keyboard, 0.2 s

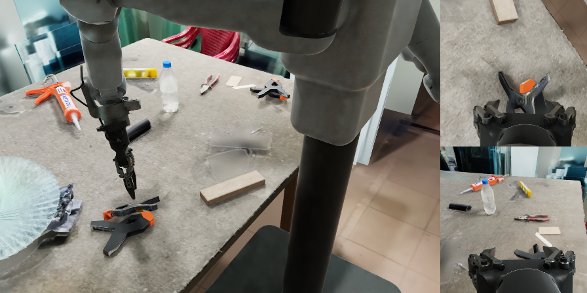R 288 546 1364, -79 58 19, 25 2 97, 89. L -223 700 785, 23 90 -37, 16 -41 -90, 89. Camera 772, 0 58 82, 100 0 0

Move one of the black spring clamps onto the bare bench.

L> a4 f3 w1 k4 e1 l2
